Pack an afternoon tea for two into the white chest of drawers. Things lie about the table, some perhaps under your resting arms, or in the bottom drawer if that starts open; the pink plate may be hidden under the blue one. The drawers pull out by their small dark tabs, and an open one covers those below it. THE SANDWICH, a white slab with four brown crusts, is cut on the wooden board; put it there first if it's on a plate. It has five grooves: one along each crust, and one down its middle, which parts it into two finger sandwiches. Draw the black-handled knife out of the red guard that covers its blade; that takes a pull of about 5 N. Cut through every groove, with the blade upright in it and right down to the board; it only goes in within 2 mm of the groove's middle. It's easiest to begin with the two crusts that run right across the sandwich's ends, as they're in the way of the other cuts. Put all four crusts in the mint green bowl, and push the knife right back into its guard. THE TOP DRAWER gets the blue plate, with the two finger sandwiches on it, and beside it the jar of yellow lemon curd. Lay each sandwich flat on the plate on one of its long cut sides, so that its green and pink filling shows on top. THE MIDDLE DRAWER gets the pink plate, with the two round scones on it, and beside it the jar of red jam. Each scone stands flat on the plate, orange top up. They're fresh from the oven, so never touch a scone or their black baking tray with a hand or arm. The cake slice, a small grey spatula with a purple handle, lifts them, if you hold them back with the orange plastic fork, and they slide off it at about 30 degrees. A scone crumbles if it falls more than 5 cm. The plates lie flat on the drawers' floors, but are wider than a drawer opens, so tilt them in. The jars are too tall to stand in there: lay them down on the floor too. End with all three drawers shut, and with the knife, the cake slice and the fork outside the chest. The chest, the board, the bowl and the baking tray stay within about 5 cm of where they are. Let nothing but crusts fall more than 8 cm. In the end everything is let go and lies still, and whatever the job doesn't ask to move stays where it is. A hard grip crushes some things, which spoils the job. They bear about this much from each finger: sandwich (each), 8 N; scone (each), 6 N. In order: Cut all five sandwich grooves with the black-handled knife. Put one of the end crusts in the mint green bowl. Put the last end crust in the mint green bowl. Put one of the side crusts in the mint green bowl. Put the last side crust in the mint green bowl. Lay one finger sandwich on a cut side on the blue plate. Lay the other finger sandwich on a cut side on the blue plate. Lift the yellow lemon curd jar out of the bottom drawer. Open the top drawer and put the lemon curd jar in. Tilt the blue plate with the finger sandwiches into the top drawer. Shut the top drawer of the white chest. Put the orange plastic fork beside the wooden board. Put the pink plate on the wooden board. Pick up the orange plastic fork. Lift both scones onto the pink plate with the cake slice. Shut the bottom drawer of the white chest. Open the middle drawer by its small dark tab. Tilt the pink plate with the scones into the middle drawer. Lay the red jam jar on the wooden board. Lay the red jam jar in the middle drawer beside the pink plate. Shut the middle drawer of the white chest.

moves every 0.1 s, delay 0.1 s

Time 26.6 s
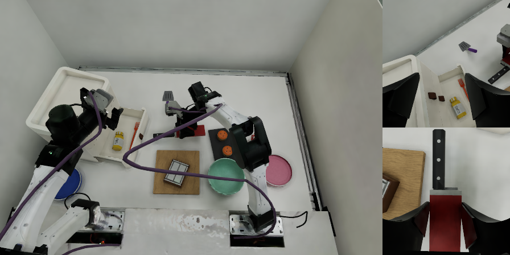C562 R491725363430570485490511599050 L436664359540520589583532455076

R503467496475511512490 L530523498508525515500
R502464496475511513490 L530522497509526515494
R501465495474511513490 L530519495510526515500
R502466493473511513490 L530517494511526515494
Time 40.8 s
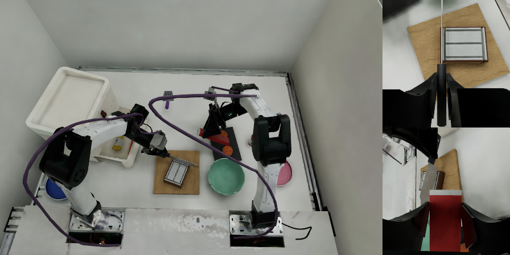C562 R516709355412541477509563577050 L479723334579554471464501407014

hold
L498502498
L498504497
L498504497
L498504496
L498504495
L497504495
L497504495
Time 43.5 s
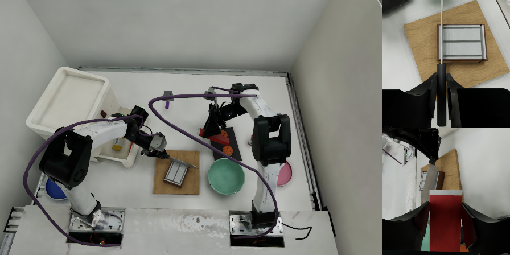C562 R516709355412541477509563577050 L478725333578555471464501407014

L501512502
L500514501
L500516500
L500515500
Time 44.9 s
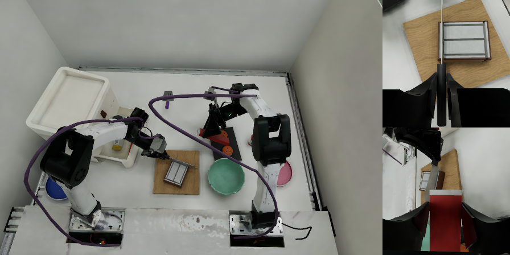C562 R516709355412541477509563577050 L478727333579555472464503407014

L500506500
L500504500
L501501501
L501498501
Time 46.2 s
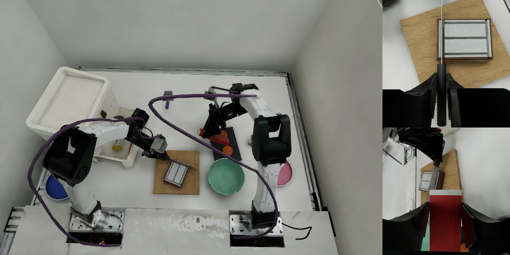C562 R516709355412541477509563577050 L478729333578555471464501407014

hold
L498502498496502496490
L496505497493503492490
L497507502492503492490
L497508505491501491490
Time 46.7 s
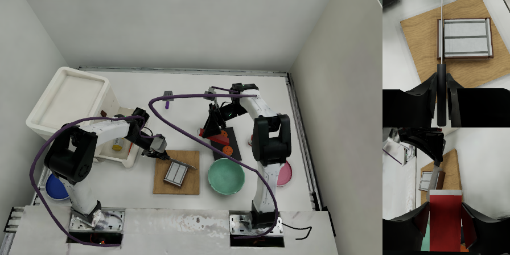C562 R516709355412541477509563577050 L478730334578553469463500407014

L502503509493500493490
L505501513496500496490
L506501514497499497490
L506502513497499498490
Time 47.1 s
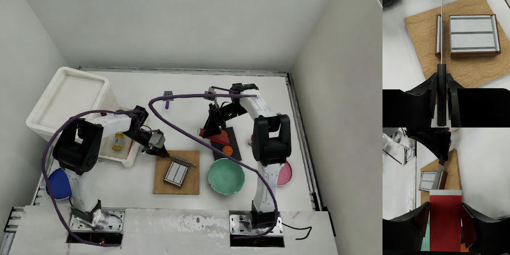C562 R516709355412541477509563577050 L478731338580549466462498408014

L504502507496499498490
L504498509497499497490
L506493513499499497490
L505493510499499497490
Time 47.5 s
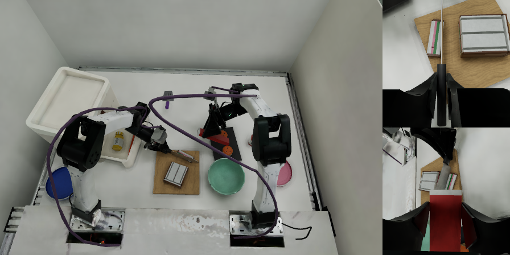C562 R516709355412541477509563577050 L480731343580549467462500408014

L503496506499499497490
L500502498496499498490
L499503496495499498490
L499503496495499498490
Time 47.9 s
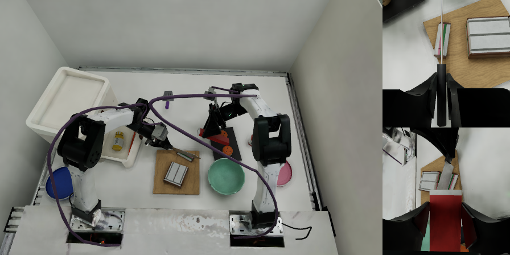C562 R516709355412541477509563577050 L481729346581549468462504408014

L499503496495499498490
L500503497496499498490
L501501497497500498490
L501500497
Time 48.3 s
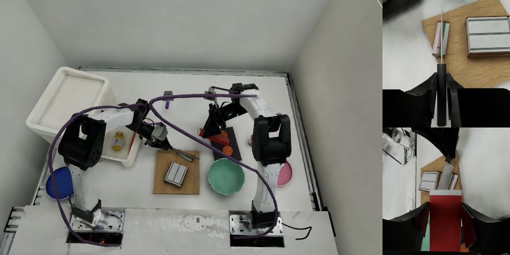C562 R516709355412541477509563577050 L481730345581548468462501407014

L501499498
hold
hold
hold
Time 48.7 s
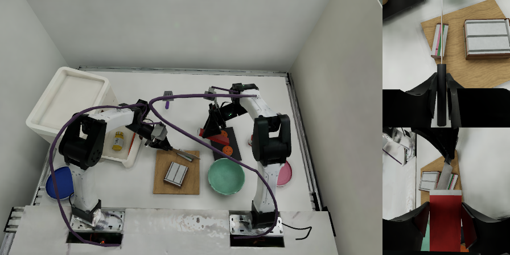C562 R516709355412541477509563577050 L481729345582547467462500407014

hold
L498487496
L496474491499500501490
L497463493500500500490
L499452497503500499490
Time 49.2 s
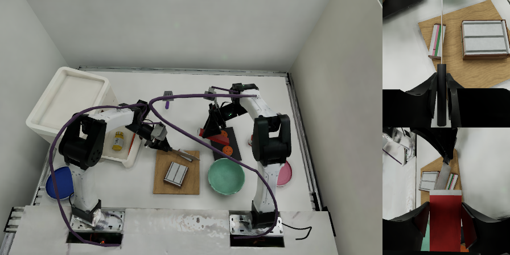C562 R516709355412541477509563577050 L480728343581546465462497407014

L496454488506500498490
L491463475507500498490
L486476460504500499490
L483488452
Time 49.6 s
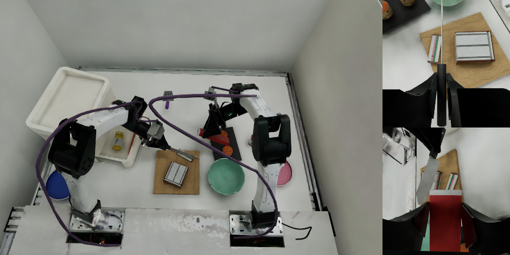C562 R516709355412541477509563577050 L479718339582546467462501407014

L486495459
L487498463504500499490
L490497469506500498490
L491497473506500498490
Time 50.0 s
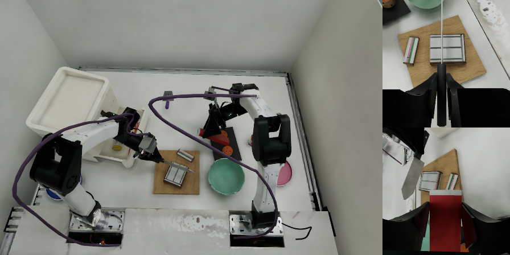C562 R516709355412541477509563577050 L473716325582546466462499407014

L493496479506500498490
L496498487505500499490
L498503491503500499490
L499507494
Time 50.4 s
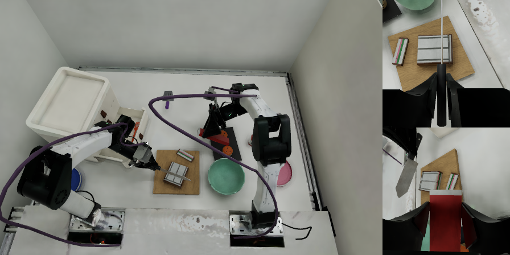C562 R516709355412541477509563577050 L471716318582546467462501407014

L499509494501500500490
L499509494
L499508495501500500490
L499509495
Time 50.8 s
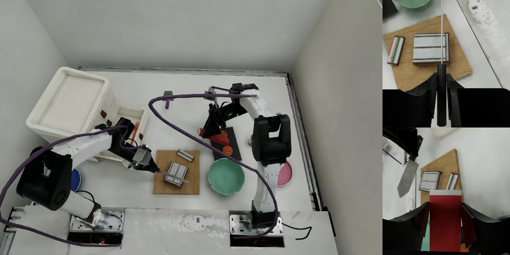C562 R516709355412541477509563577050 L470718317582546467462501407014

L499510495500500501490
L499508496
L500506498
L500505498
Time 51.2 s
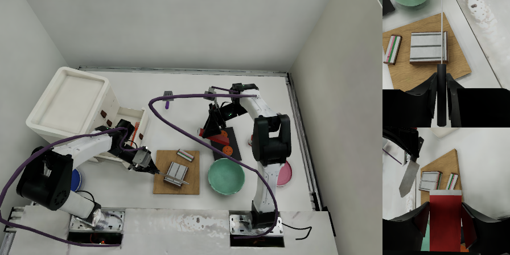C562 R516709355412541477509563577050 L470719316582546467462501407014

L500505498
L500505497
L500505497
L500504498
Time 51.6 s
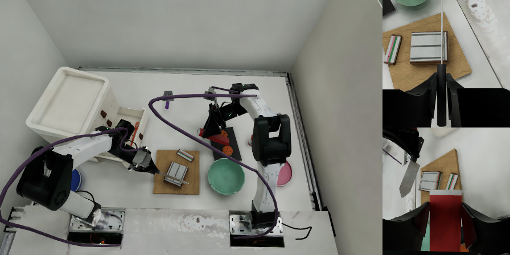C562 R516709355412541477509563577050 L470720316582546467462501407014

L500502499
hold
hold
hold
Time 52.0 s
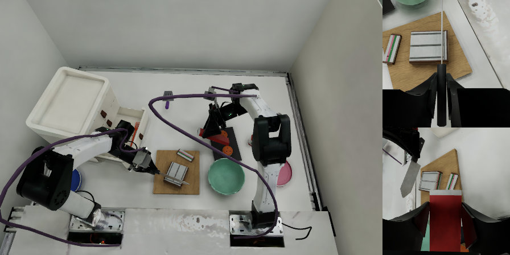C562 R516709355412541477509563577050 L470720316582546467463501407014

hold
hold
L498502501500498506490
L497503502500496512490
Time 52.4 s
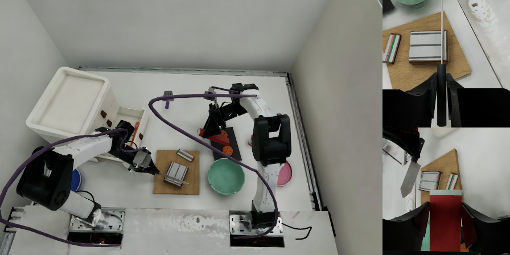C562 R516709355412541477509563577050 L470721316582546467463500407014

L501497504505496515490
L507489506510496516490
L506492506510498512490
L503497506507498508490
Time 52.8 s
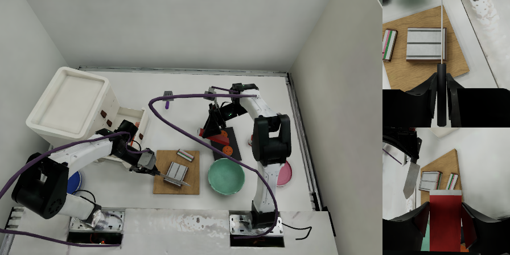C562 R516709355412541477509563577050 L471720314577556470464498407014

L500504507504498504490
L500506505503500502490
L500507501
L500508499
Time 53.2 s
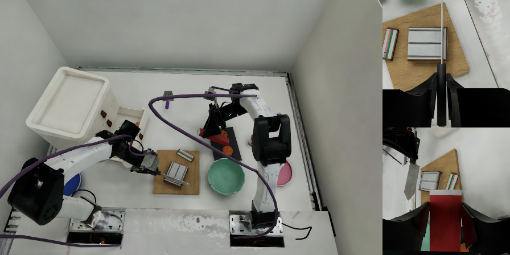C562 R516709355412541477509563577050 L471720314575559472466499406014

L500506500
L501504502
L501502503
L500502502
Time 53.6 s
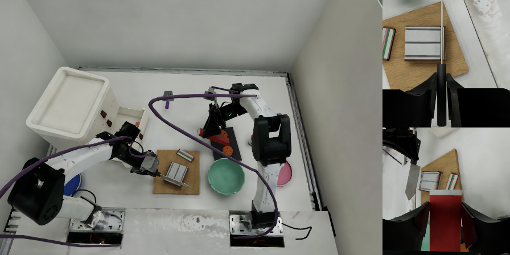C562 R516709355412541477509563577050 L471721313575559472465499406014

L500502502
L500502502
L500502502
hold
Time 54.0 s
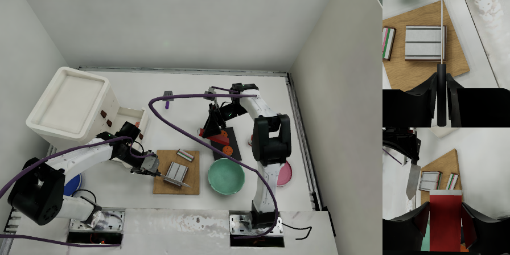C562 R516709355412541477509563577050 L471721314575560472465500406014

hold
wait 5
L501501500
L501502501
L501504501
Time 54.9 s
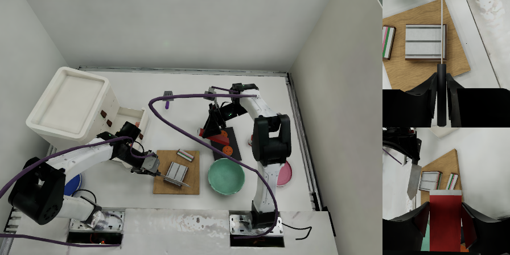C562 R516709355412541477509563577050 L471722314574561472465500406014

L500506500
L500504500
L499503499
L499502499
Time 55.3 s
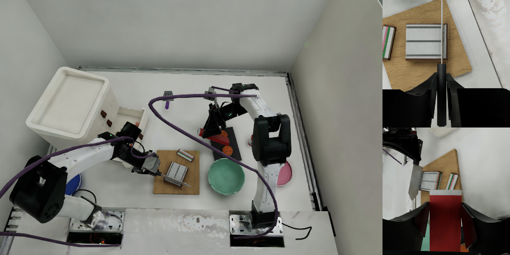C562 R516709355412541477509563577050 L471723315574561472465500406014

L499502499
L499502498
L499502498
L499502498
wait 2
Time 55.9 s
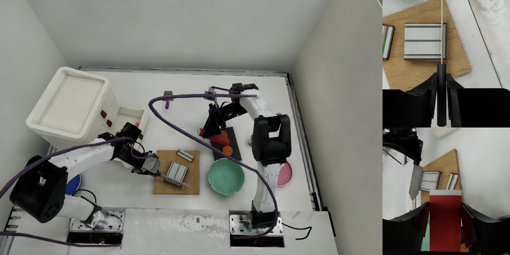C562 R516709355412541477509563577050 L471723314574561472465500406014

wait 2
L500501500
L500502500
L500504500
L500505501
L500506501
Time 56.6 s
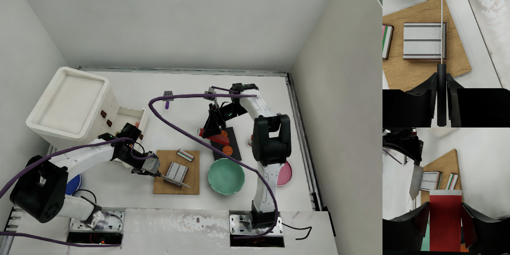C562 R516709355412541477509563577050 L471724314574561472465500406014

L500506501
L500509501
L500512501
L500512501
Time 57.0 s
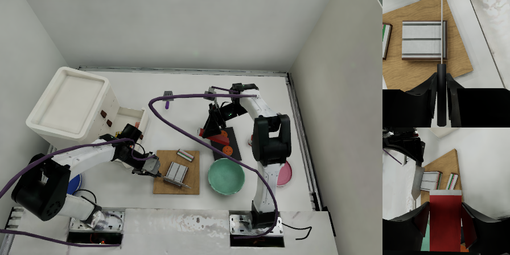C562 R516709355412541477509563577050 L471726314574561472465501406014

L500511502
L500511501
L501510502
L501509502
